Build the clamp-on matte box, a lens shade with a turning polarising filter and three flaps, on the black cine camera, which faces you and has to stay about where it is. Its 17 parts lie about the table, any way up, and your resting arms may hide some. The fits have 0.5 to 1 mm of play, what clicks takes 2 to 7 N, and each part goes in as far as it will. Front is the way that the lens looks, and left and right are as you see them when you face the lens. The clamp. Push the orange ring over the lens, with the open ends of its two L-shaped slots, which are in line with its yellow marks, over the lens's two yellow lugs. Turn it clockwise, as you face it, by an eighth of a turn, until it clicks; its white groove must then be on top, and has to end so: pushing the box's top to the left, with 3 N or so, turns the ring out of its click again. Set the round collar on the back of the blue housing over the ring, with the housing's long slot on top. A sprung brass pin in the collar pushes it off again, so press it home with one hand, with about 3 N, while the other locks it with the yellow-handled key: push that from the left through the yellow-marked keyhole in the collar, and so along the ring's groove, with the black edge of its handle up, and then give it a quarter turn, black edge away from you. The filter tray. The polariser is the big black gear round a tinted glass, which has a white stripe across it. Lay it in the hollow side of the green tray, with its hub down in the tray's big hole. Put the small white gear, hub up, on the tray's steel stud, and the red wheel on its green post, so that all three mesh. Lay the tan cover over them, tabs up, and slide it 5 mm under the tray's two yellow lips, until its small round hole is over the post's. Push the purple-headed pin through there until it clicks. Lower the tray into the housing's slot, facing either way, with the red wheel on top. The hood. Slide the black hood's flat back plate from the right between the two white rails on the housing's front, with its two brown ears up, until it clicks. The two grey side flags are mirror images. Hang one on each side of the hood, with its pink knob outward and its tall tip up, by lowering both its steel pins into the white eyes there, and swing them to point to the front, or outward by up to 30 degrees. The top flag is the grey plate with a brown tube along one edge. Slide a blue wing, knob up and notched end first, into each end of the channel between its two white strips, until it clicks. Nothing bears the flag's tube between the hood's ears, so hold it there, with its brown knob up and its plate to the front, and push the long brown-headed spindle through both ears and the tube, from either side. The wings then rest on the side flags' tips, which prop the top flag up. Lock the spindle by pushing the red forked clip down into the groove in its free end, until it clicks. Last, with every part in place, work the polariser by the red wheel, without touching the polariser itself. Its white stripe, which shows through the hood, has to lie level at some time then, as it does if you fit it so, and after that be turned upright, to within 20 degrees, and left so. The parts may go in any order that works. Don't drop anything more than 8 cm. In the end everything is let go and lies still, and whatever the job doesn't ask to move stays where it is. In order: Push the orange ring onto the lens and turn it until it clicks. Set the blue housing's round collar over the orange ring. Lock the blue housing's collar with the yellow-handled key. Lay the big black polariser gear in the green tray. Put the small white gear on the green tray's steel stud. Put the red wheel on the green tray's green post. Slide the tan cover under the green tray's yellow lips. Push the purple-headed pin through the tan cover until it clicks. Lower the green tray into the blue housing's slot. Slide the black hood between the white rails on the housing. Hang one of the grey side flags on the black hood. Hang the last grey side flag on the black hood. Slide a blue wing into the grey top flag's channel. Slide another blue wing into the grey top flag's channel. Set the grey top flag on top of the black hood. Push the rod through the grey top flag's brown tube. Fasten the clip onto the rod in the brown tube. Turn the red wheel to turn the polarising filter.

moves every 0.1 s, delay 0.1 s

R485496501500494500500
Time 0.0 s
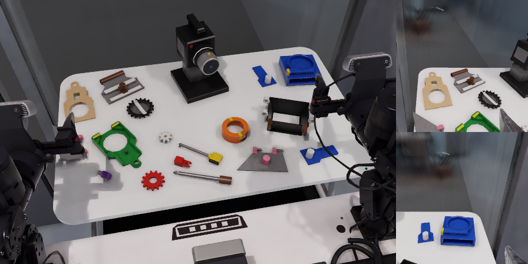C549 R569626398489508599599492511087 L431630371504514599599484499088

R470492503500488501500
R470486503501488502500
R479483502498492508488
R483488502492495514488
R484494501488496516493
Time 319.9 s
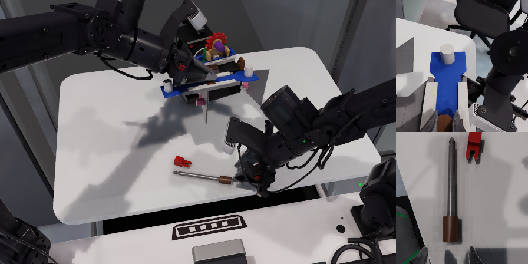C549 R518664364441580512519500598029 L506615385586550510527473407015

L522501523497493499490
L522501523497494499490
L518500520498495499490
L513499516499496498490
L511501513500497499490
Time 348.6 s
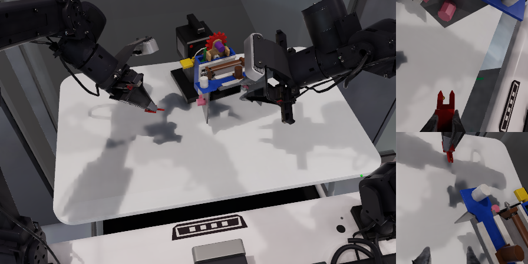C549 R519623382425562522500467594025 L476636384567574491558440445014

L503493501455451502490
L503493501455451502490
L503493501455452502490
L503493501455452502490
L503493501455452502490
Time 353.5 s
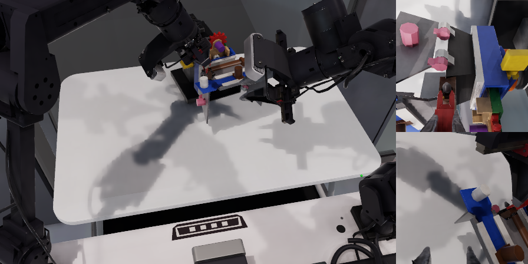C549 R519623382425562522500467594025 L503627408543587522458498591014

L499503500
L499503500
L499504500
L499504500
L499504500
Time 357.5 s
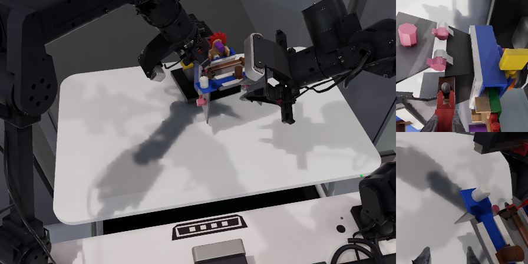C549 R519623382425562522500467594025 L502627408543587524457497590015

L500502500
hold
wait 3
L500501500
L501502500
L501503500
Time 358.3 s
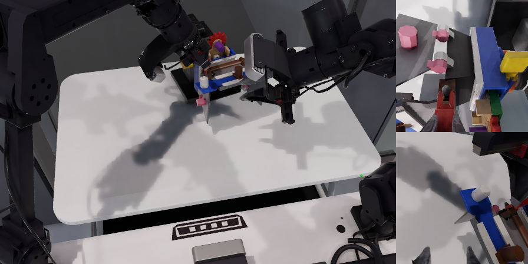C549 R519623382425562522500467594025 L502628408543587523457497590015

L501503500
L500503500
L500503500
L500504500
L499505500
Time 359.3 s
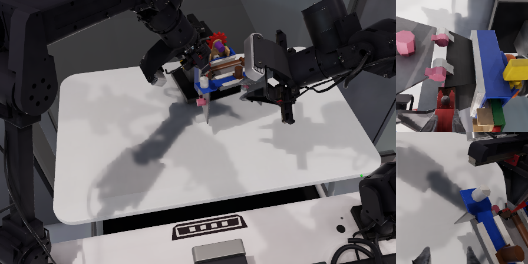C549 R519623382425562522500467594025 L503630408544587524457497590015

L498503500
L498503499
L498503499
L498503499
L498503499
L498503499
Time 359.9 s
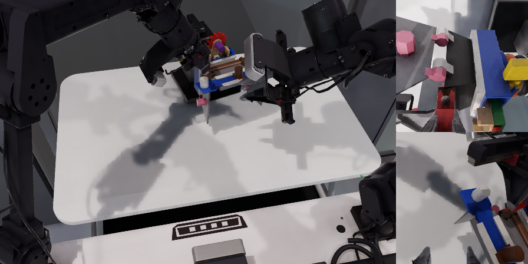C549 R519623382425562522500467594025 L503630408544586524457497590015

L498502499
L500500500500500500490
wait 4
L500499500
L499499500500500500516
L499499500500500500516
L500499500500500500512
L503496501
L503495501
L503496501
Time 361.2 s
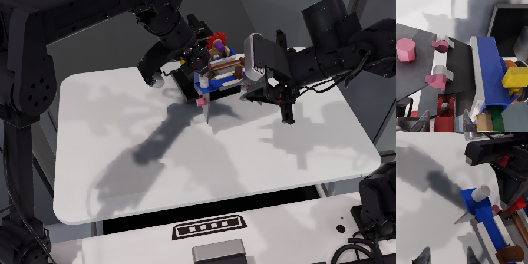C549 R519623382425562522500467594025 L502631408543587523457497590029

L503496501
R509506502507497499500 L497488498502502501500
R519512503514494499500 L491479496503503503500
R523516504518492499500 L489479495506507508500
R523514504519490499500 L490482497510509512500
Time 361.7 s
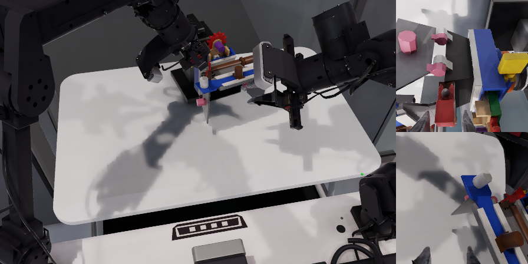C549 R524627382425561526497458591025 L501626408542587524460494592029

R522513504520490499500 L492487499511511514471
R522514503520490499500 L492487501511512514471
R522514503520490499500 L492487505511511515485
R522514503520489499500 L493489506511511515500
R521514502520489499500 L494493508511511516500
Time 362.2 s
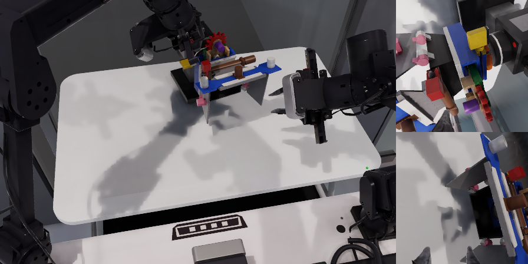C549 R536634385422553533486434574025 L499618409530589534480471594000

R521514502520489499500 L494494510511511516500
R521514502519489499500 L495500512511511516500
R521513501519489500500 L495506512511511515500
R512508498513492500500 L496505509507507510500
R502502496506495500500 L497506509508507510500
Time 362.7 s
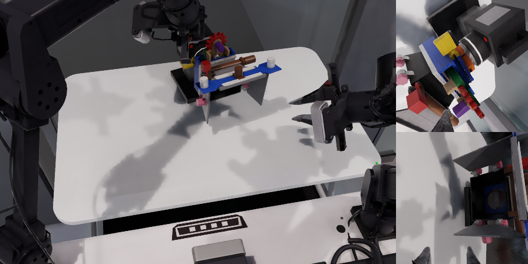C549 R547641387418544536477417550025 L498617413518588543505455589000

R498499497502498501500 L498508510510509513500
R499500498 L500510511512511515500
R499500498 L500509512513511515500
L500508512512510513500
L500504511511509511500
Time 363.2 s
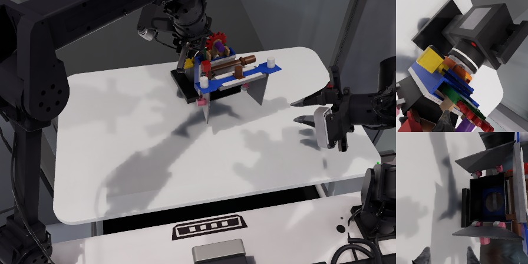C549 R547641387417543536475414545025 L498623416510584553528447580000

L500501510510507510500
L499498507507504506500
L499497506507503506500
L499499507507504507500
L501500507508505508500
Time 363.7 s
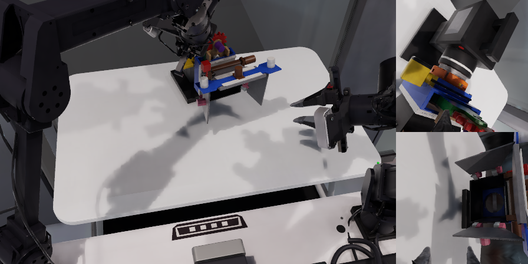C549 R547642386417542535476415546025 L500625419506580560542443571000

L501500507507505507500
L499499505505502505500
L497498503503500503500
L497498502502499502500
L497499502
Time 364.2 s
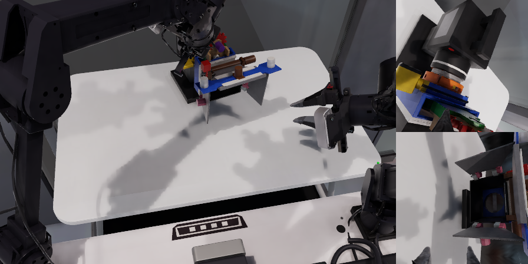C549 R547642386417542535476415546025 L501626421505576565550442564000

L497499502
L498499501
hold
hold
hold
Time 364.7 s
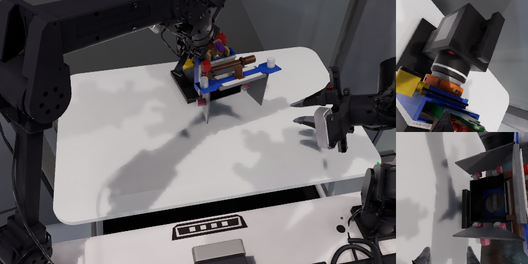C549 R547642386417542535476415546025 L500625421504576565550442564000

hold
R504490511498496501500
R508480522496492501500
R502483530498490501474
R494491530499490501474
R490496533499491501487
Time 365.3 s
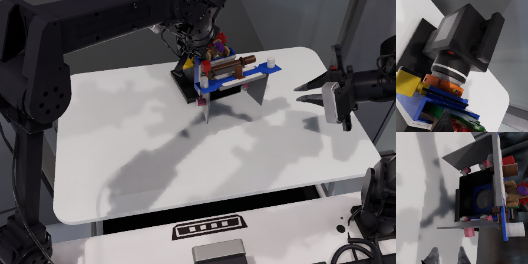C549 R549636396413543526474417549006 L500625421504575566550442564000

R494496522500495501500
R493497522500495501500
R490496529498494501500
R488496535498492501500
R492497521499495501500
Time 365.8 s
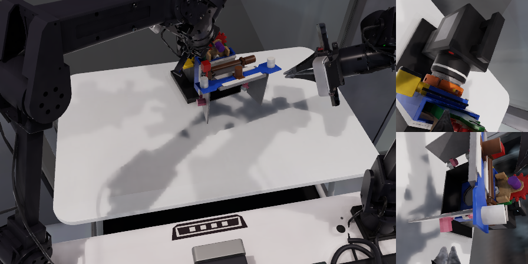C549 R545635410411542515470418549000 L500625421504575566550442564000

R489497516499495501500
R485497519498494501500
R484497520499494501500
R487497515498496501500
R490497511499497501500
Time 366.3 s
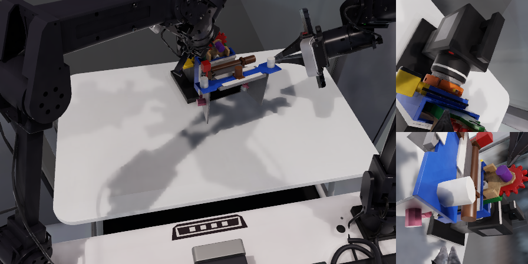C549 R539635420409541506467419548000 L500625421504575566550442564000

R490498504
R490498499499498501500
R490498498
R491497499
R491498499500499500500
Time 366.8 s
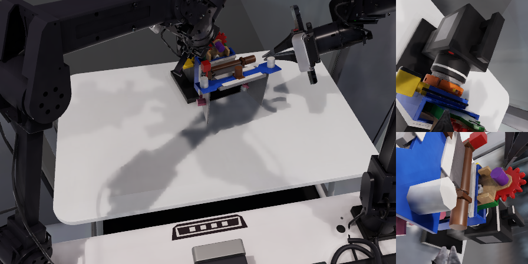C549 R535635421409540503466420549000 L500625421504575566550442564000

R491497499
R492497499501499500500
R495497500
R498498500
R499498500
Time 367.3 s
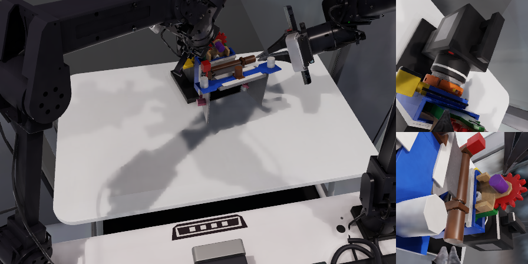C549 R532635421408540502466420550000 L500625421504575566550442564000

R499498500
R499498500
R499498500
hold
hold
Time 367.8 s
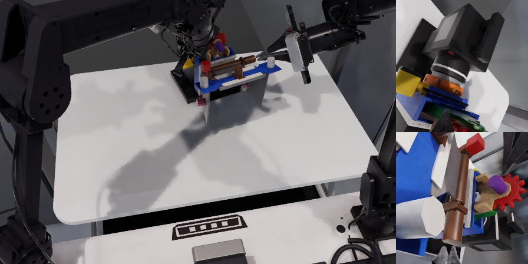C549 R531634421408540502466420549000 L500625421504575566550442564000

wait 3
R499500499
R497500498
R496500498
R497500499
R497500499
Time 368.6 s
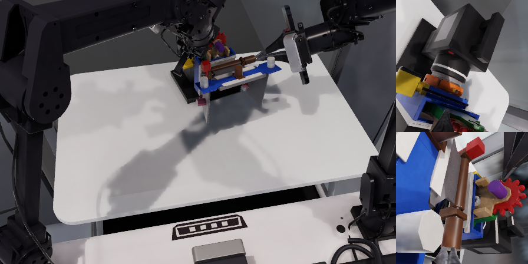C549 R530634420408540502466419549000 L500625421504575566550442564000

R498500499
R498501499
R498500499
R498500499
R497500499
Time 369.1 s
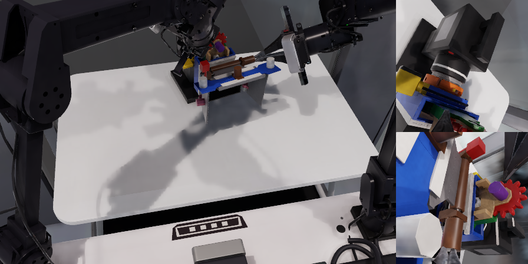C549 R530634420409540502466420549000 L500625421504575566550442564000

R497500499
R498500499
hold
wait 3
R505499502
R512499505
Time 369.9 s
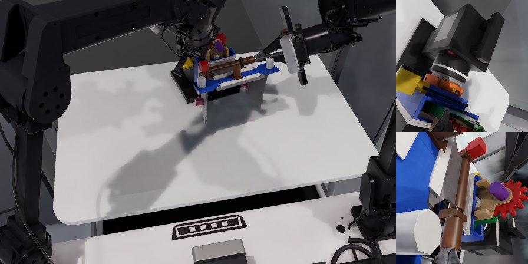C549 R529634420409541502466420548000 L500625421504575566550442564000

R521501502500501501500 L502500500
R528504498501503500500 L504500501500501501500
R524506484502506499500 L504501501
R518507471503508499500 L503503501
R514505474505508499500 L502505500
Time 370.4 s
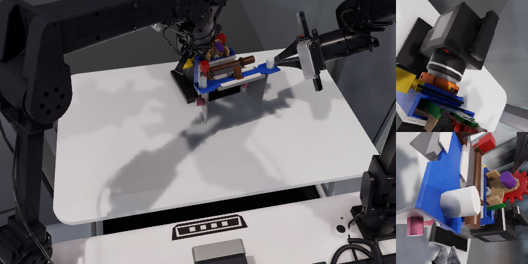C549 R538636415409541507468419549000 L501624421504575566550441563000

R513506476505508498500 L503504500
R513507473504509497500 L503503500499500500500
R512507475503509497500 L503503500
R512508475503509497500 L502501500
R511509472504510497500 L503499500
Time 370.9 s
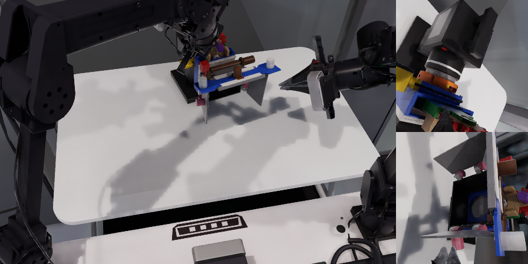C549 R543638400411541520472417547000 L502624421504575566551441563000

R510508474503509498500 L503499500
R510507476503509498500 L503499500
R510507474503509498500 L504498501
R507506484501506498500 L506496502
R504504496498503499500 L507496502
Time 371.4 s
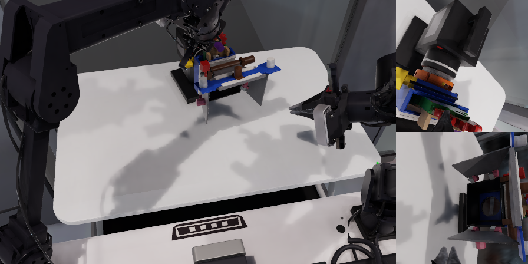C549 R546641386415541534476414544000 L503622422504575566551442563000

R503503502 L507498502
R503502502 L506500502
R503502502 L506502502
R503502502 L506502502
R502501502 L507503502
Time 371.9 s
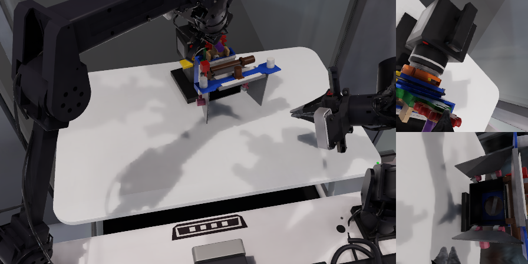C549 R546641386416542534476414546000 L507619423505575566551441563000

R502500501 L507503503
L507505503
L506506503498499502500
L506507503
L506508502
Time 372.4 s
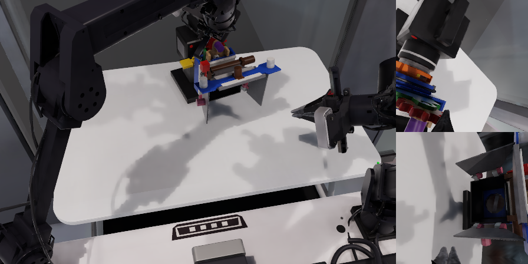C549 R547642386416542535476415547000 L510619425504575566551442563000

L506508502
L506508503
L505509503
L505509503
L504507502
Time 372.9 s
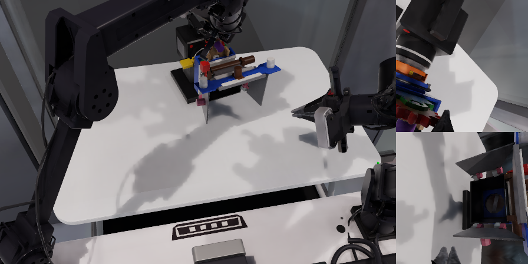C549 R547641386416543535476415546000 L513621427504575566552442563000

L504507501
L504508502500499501500
L504509502
L503506501
L501504501
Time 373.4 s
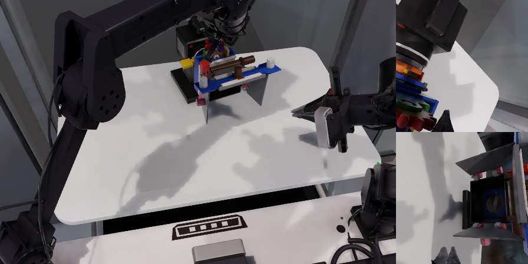C549 R547641386416543535476415546000 L515623428503575566552442563000

L500504501
L500504501
L500503501
L500503501
L500503500
L499502500
L499502500
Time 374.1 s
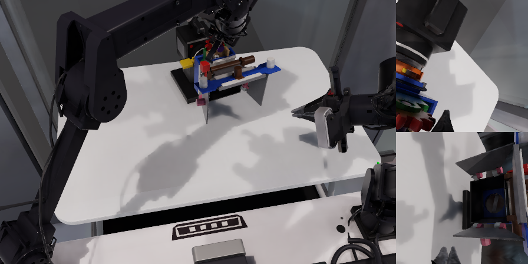C549 R547641386416543535476415546000 L515624428503575566551442563000

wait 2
L502495496
L505489492500500499500
L495483488501501497500
L484478487502501495500
L475479489504500493500
L476486491504501492500
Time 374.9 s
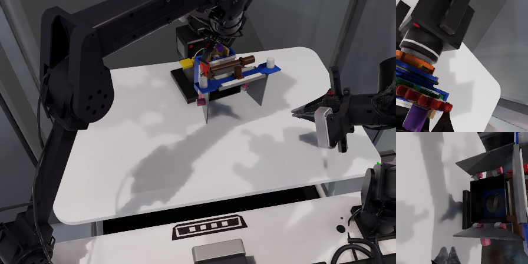C549 R547641386416543535476415546000 L511620423504575566550442564000

L481494493503501493500
L490501495503502493500
L495503497504502494500
L497503499503502494500
L498501499503502495500
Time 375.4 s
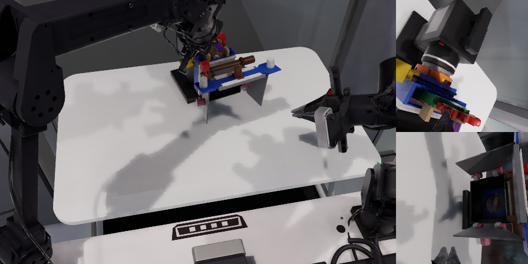C549 R547641386416543535476415546000 L502622420509573568545436563000

L498499500503502496500
L500497500502502496500
L502498501502502496500
L504500501503502495500
L505502501503502495500
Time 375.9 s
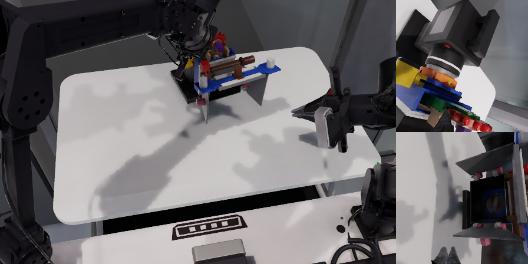C549 R547641386416543535476415546000 L501625419512571569543433561000

L504499501502502496500
L503494501502501497500
L503493501502501497500
L503493500502501498500
L503494500
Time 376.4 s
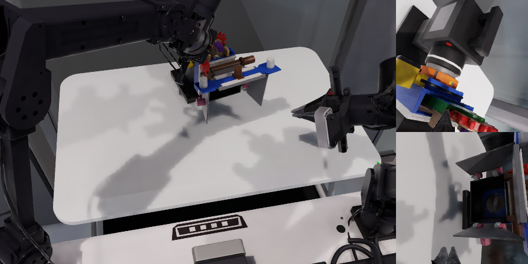C549 R547641386416543535476415546000 L501626420514570570541432560000

L502494500
L502495500
L502498499
hold
hold
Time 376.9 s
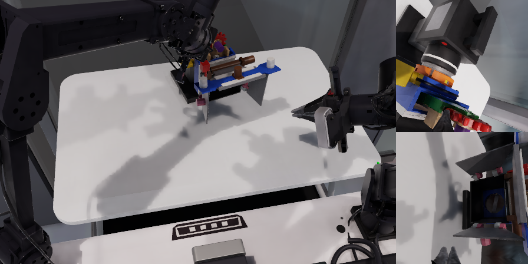C549 R547641386416543535476415546000 L501625420515569571541430559000

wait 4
L503497501
L506495503499501499500
L508497503
L507504501
L505504500497500502500
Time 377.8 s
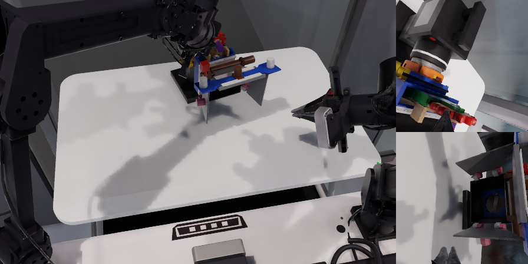C549 R547641386416543535476415546000 L504622420517568571540429558000

L503500501497500503500
L502498501498499503500
L502500501498499504500
L502501501497499505500
L501501502497499505500
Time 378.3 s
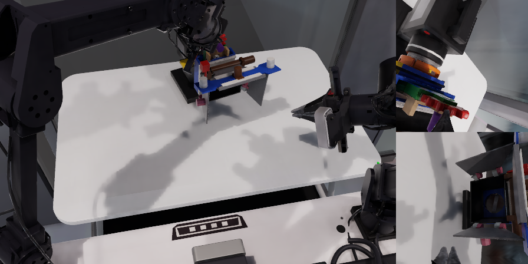C549 R547641386416543535476415546000 L506621421516570570543432559000

L501502502498498505500
L501503502498498505500
L502503502498499505500
L502502502498498505500
L502503502498498505500
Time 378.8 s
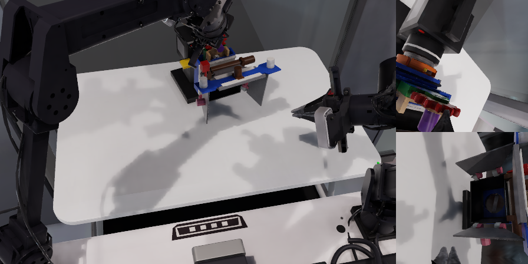C549 R547641386416543535476415546000 L508619422512572568547436561000

L502504502498498505500
L502505502498498505500
L502505503498498505500
L502506502497498505500
L501507502498498505500
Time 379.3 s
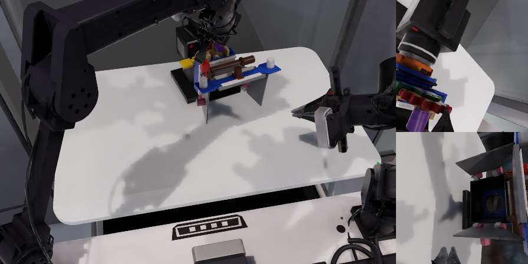C549 R547641386416543535476415546000 L511619423508574566550439562000

L500508502498498505500
L501507502498498505500
L499506501499498503500
L497505500
L497503500
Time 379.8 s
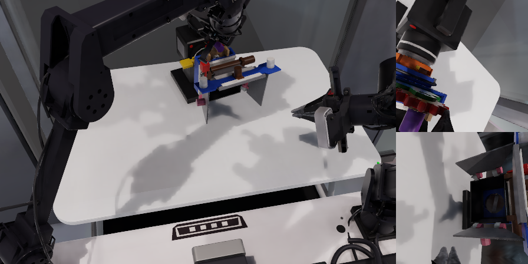C549 R547641386416543535476415546000 L513621424504576565552443563000

L497501501
L497501501
L497501501
L498502501
L499502500
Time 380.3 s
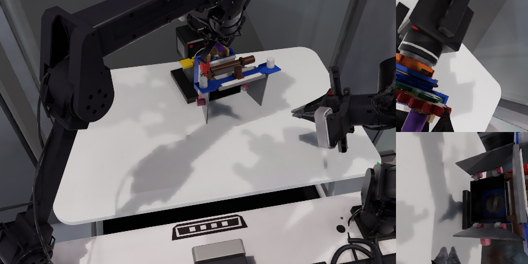C549 R547641386416543535476415546000 L512621424503576565552443564000

L499501500
hold
hold
L503496504
L507491508
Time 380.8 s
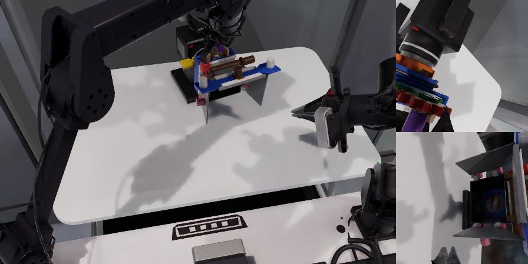C549 R547641386416543535476415546000 L512621425503576565552443564000

L493489500501501496500
L476489489502501493500
L482486493503501492500
L483497496504501492500
L484510492503503492500
